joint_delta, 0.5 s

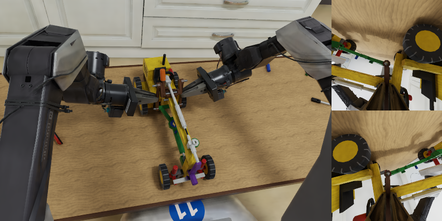R joints 18 141 -99 10 66 124, 406 -30 410, -16 95 -27, -97 -9 24, 8. L joints -14 134 -71 -30 -64 -142, 397 61 411, 2 -96 -28, 97 9 -23, 8. Camera -39 181 992, 54 -20 -81, -19 -97 12

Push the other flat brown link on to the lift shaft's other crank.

R499499499505501495512 L499497503497503500492
